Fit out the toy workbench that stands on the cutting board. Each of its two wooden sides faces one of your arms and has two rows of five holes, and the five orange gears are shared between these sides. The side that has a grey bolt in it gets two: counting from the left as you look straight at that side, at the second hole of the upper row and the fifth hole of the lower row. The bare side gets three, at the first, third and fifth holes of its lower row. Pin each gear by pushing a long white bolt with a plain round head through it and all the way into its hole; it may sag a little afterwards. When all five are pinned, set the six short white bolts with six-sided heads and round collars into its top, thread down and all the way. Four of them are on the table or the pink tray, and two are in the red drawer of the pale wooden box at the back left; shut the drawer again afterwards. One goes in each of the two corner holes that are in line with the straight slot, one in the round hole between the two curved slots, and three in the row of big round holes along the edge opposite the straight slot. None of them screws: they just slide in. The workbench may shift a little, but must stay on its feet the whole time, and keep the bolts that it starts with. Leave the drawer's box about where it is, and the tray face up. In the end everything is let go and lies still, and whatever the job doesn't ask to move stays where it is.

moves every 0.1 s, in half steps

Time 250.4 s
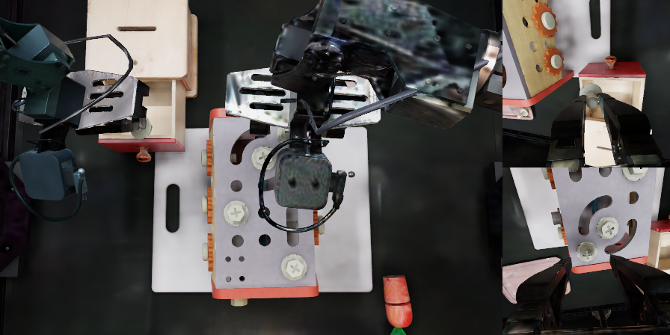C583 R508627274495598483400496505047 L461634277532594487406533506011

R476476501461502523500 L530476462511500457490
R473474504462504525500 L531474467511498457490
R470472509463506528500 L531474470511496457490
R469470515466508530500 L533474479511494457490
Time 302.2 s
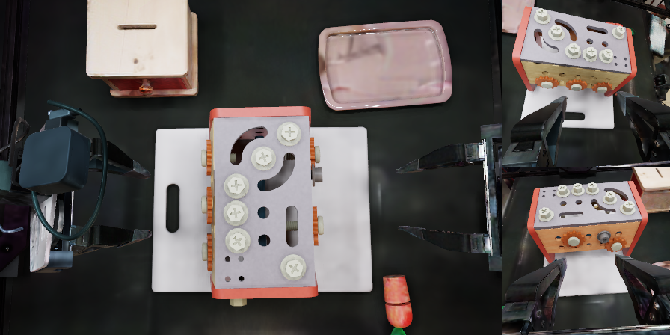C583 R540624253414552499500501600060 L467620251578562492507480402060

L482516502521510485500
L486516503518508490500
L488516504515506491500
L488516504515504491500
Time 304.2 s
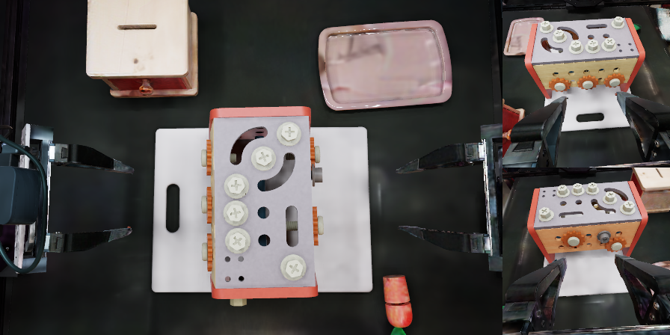C583 R540624253414552499500501600060 L461624253585552499498501400060

hold
hold
hold
hold
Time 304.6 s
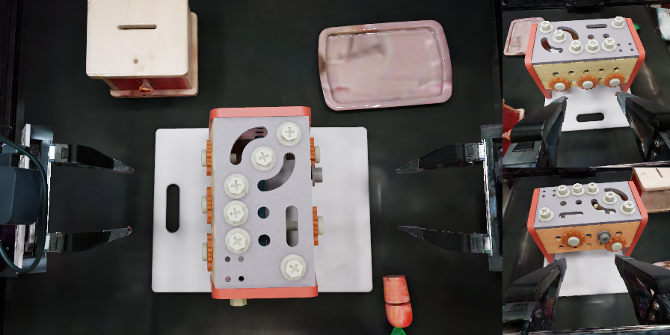C583 R540624253414552499500501600060 L461624253585552498498501400060

hold
hold
hold
hold
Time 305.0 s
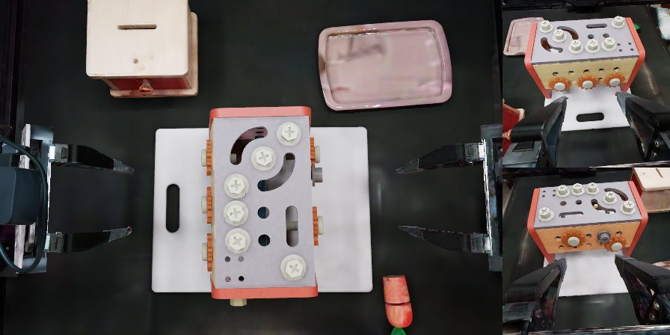C583 R540624253414552499500501600060 L461624253585552498498501400060

done
